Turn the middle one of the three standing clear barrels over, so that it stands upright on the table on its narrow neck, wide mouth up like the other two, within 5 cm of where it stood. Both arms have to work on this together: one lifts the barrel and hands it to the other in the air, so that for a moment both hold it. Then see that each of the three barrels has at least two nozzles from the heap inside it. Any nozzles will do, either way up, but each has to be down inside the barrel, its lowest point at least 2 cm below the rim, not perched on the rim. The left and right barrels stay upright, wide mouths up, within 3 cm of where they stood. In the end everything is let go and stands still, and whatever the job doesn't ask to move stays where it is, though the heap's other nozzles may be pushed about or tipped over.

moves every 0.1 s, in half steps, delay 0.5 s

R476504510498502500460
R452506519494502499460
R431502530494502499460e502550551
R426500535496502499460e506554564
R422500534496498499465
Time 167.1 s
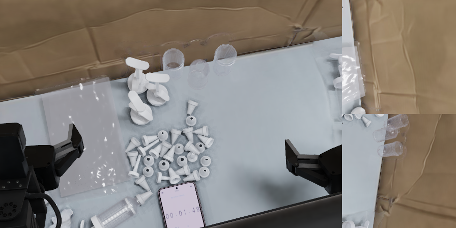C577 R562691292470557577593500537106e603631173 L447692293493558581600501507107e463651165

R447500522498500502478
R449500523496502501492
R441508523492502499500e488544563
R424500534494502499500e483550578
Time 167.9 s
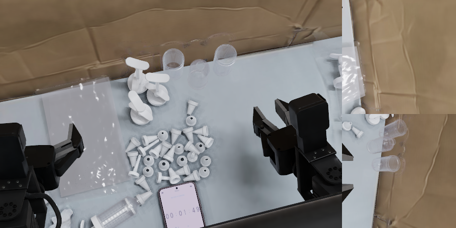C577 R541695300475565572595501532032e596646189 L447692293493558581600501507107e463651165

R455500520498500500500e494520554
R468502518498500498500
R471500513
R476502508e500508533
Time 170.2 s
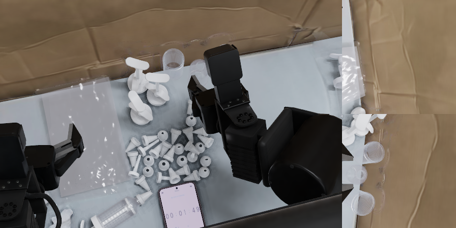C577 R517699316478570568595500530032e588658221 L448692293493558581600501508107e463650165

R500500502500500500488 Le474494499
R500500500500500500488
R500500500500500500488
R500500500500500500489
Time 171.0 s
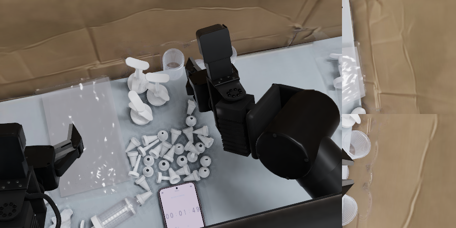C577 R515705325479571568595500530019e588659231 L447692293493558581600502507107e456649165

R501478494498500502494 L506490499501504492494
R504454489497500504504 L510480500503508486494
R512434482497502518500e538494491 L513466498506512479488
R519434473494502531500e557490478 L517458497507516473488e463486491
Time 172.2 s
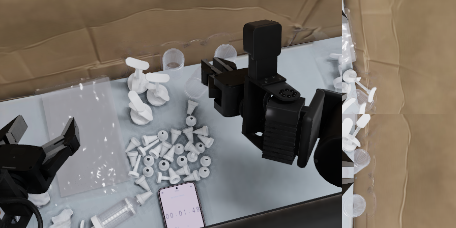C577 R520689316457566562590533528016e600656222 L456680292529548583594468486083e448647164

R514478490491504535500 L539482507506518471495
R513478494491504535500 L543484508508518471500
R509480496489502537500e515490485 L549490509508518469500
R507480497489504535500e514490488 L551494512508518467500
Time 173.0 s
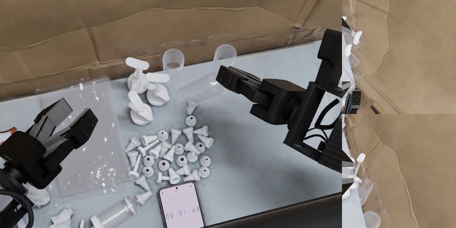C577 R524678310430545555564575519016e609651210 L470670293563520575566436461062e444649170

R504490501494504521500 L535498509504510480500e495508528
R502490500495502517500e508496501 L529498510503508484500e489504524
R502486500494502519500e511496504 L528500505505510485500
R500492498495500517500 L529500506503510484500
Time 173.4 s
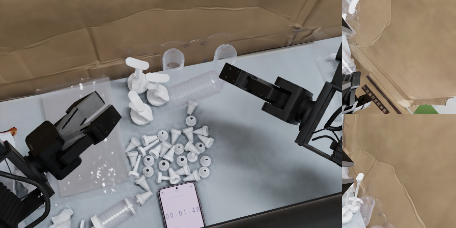C577 R525674310421530553542590512016e610650208 L481669295576499565543426449062e445652177

R500494498495500515500 L523498506502508488500
R500496498499500508500 L513498505501504492500
R500492500498500510500 L509498504501504494500
R498488500495500515500 L512498502501504492500e488500512
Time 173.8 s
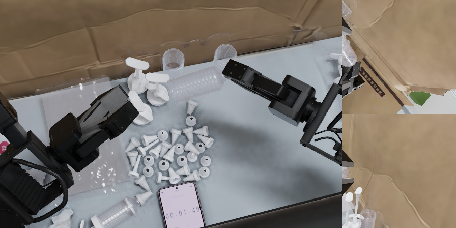C577 R526671310418519554527596507016e610649207 L489668297579486559528422444062e446654183

R500488500494502519500 L516498503503504493500e487500516
R500488500497502518500e507498503 L514504501501506494500
R502490500497502516500e509496504 L508500501
R498492498495500515500
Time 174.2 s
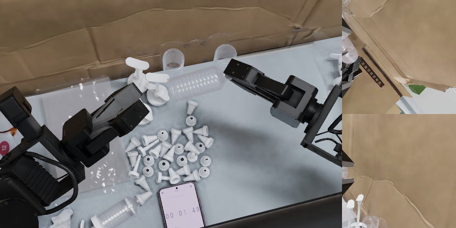C577 R526670309416512553518598505016e610649207 L493668297581479555519421441062e447656186

R498496498496500509500
hold
R498496500
R498496500
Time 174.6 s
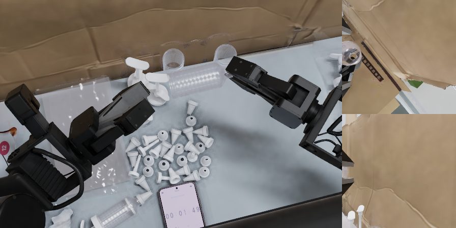C577 R526668309416504554505600502016e610649207 L495668298581474552514421440062e446656189

R498496500
hold
L517496509
L530492516
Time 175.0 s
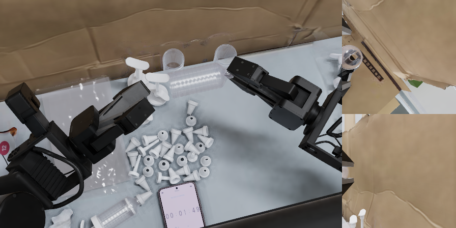C577 R526667309416501554500600499016e611649207 L495668298581474552513421440062e446656189

L531492518
L520494512
L516494511
L517496509e488498508
L517496509e484496509
L513500507
L511498508
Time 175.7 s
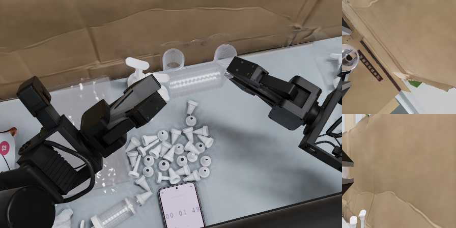C577 R526667309416500554500600499016e611649207 L500667301581474552513421440062e448657191

L511498508
L511498508
L507500505500498500494
L502500502500498502494e487496502
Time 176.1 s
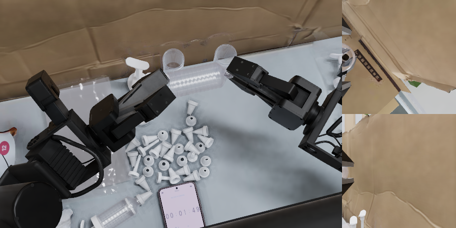C577 R526667309416500554500600499016e610649207 L503666302581474552513421440062e447657193

L500502500500500502488e485496501
L498502498502502502488
L500500500502500500488
L500502500500500500488
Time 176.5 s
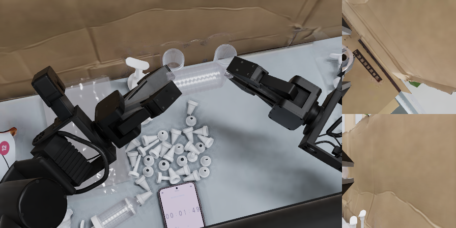C577 R526667309416500554500600499016e610649207 L505665304581473552513421440062e447657194

L500500500500500500488
L498502500500500500488
L500500500500500500488
L500500500500500500494
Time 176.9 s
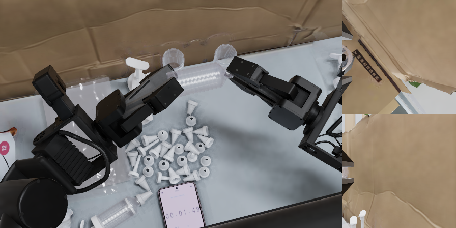C577 R526667309416500554500600499016e610649207 L505665304581474552513421440048e446657195

L500500500500500500494
L500500500500500500494
L500500500500500500504
hold
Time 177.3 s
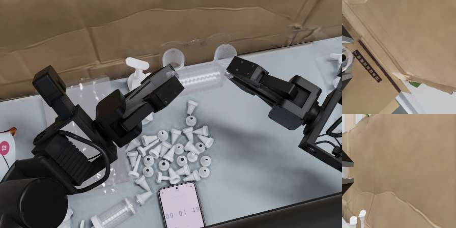C577 R526667309416500554500600499016e610649207 L505665304581474552513421440040e446657195

hold
R500500500500500500540
R500500500500500500540
R500500500500500500534
R500500500500500500515
R500500500500500500505
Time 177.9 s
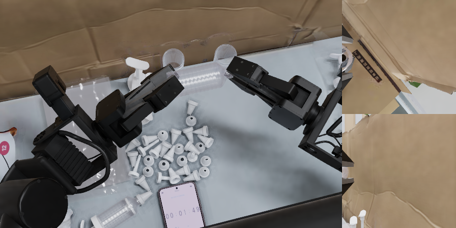C577 R526667309416500554500600499016e610649207 L505665304581474552513421440040e446657195

hold
hold
hold
hold
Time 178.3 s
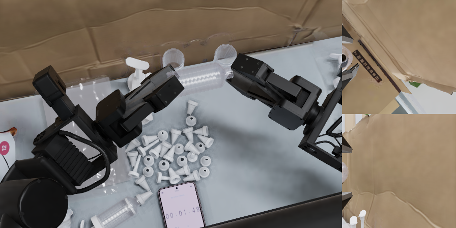C577 R526667309416500554500600499058e610649207 L505665304581474552513421440040e446657195

R519504487503498493540
R537506475507494487540
R545518466511490476529 L504504501500502508500
R540526463512488470511 L507508503503506517500
R523528466514488468500 L513508507507512526500
R510532471514488468500 L515508509508514532500
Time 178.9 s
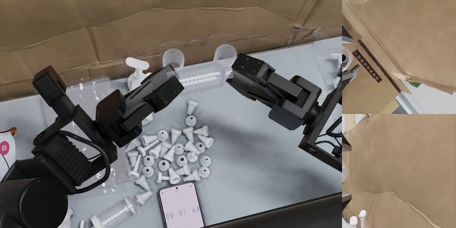C577 R526666308415500553501600501069e612648207 L505665304581474552513421440040e446657195

R499530475514488468500 L517506509508514534500
R492530478514486468500 L517506507510516534500
R486530477514486468500 L517508507509516536500
R486532479514486468500 L516508511509514536500
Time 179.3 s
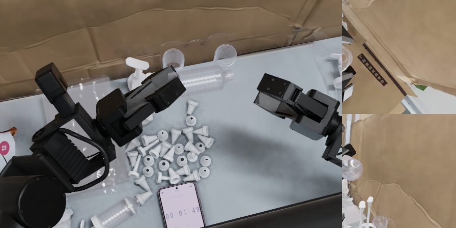C577 R533671301413512547519598510099e619643205 L507668304586482549519424438040e443656197

R484530479514486470500 L517506509509516536500
R484528479514486470500 L517508509507516536500
R482528478514486468500 L516506511509516536500
R484528479514486468500 L516506511510516534500
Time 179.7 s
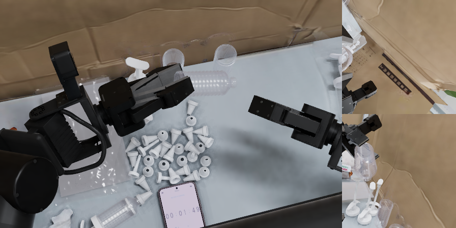C577 R532676297413526542537590521099e623641206 L509671305592500540529432433040e438654203

R484528479516486470500 L516506511510516534500
R483528481516486470500 L516508511509516536500
R482530478514486468500 L517506509509516536500
R481528480514484468500 L516506511510516534500
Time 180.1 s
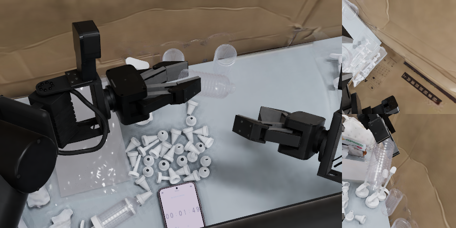C577 R529684293418543537556575535099e625640209 L513674307592525530539445426040e433651213

R479528480514484470500 L518506512510516534500
R481528484516486470500 L520506512510516534500
R479530484516486470500 L520504512510516534500
R477530483514486470500 L518508512509516536500
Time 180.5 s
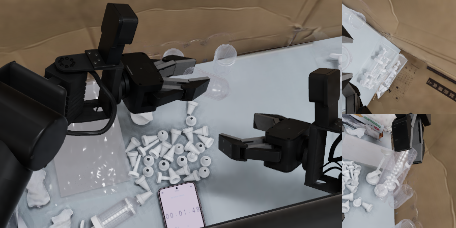C577 R526690289426558535567557548099e625641212 L515678308586547522543459419040e431647224

R474530485514486470500 L517514516509516536500
R474530487516486470500 L517522518510516534500
R472530488515486472500 L512540523508516534500
R472532488513486472500 L509556526507516536500
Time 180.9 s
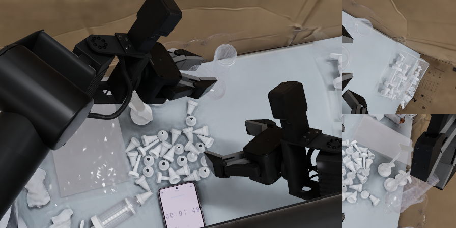C577 R523696285436568534572538559099e623644217 L518681310575564517542472414040e432643234

R479522494510490481500 L501562527505512527500
R486512497504494491500 L500554522503508515500
R496510499503498493500e484508499 L494546519502504511500
R496508501503498494500e486508497 L500536512502504509500
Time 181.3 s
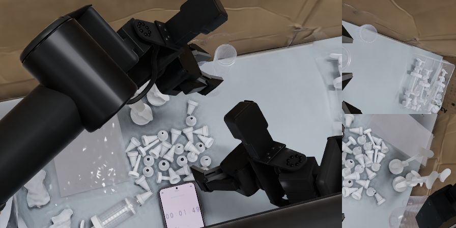C577 R519703282449578537571515568099e618648223 L520686313559580514538488408040e436637246

R496506497 L502528511503502507500
R500506498 L501516506
L499512506
L501514506500502502500
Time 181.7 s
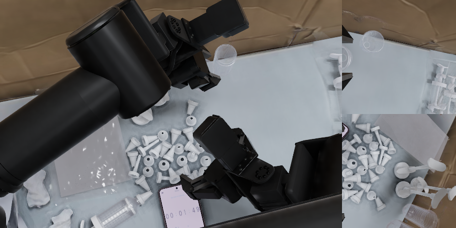C577 R515707281456581538568502573099e612651226 L520697317546588513533496406040e441634253

L499516506
L501512506502502502500
L501512506
L501512504501502504500
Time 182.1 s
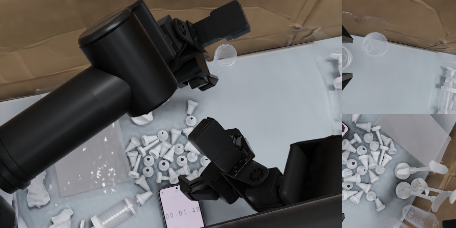C577 R515707281457582538567501574099e610652226 L520702319543589513532498405040e444634254

L501512504e506492509
L501506504
L499500504
hold
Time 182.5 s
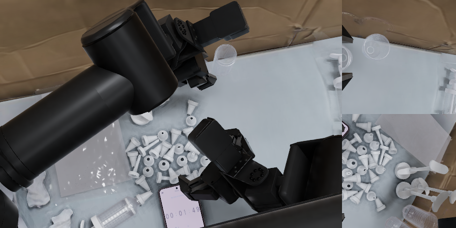C577 R515708281457582539567501574099e610652226 L520705320542590513531499405040e445634255

hold
hold
L502500500
L502502500
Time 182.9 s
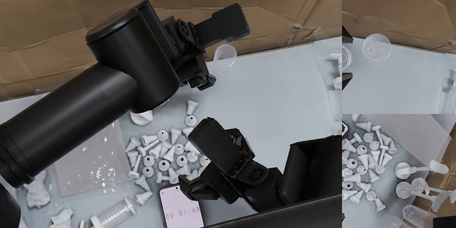C577 R515708281457582539568501574099e610652226 L520707321540591513531500405040e446633256

L502504500
L500506502
L500508500
L500508500
L500508498
L500506500
L500506500
L500508500
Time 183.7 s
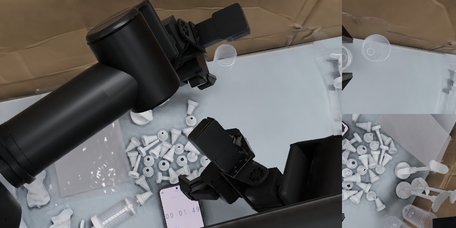C577 R515708281457582539568501574099e610652226 L520708321540591513531500405040e446633256

L500500500
L500500500
hold
hold
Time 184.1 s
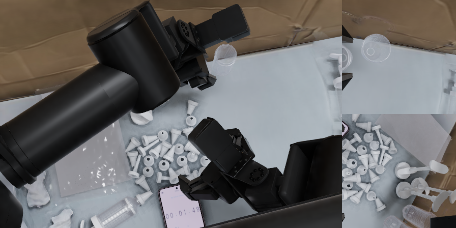C577 R515708281457582539568501574099e610652226 L520708321541590513530500405040e447633256

hold
hold
L500500500500500500514
L500500500500500500514
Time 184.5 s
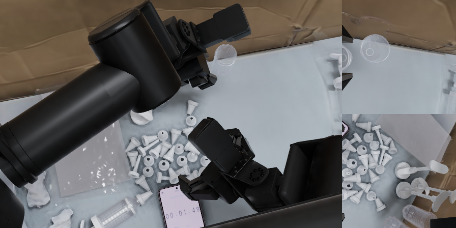C577 R515708281457582539568501574099e610652226 L520708321541590513530500405040e447633256

L500500500500500500511
hold
hold
hold
hold
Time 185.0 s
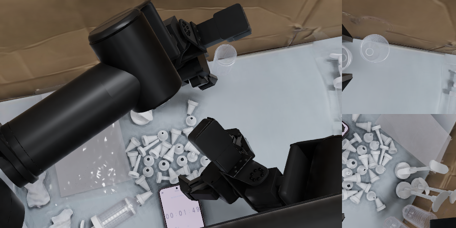C577 R515708281457582539568501574099e610652226 L520708321541591513530500405051e447633256

L500476500
L500452500
L502430498
L501424494
L503434493
L480446490
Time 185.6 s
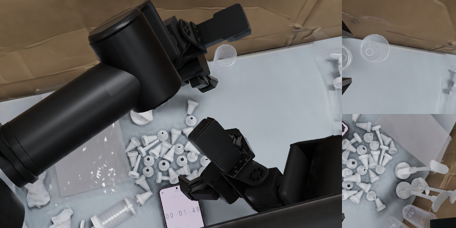C577 R515708281457582539568501574099e610652226 L520708321540591512531499405053e446633256

L454454483
L440456482
R499500514502504500494 L436470484
R497500526504506501494 L429486487
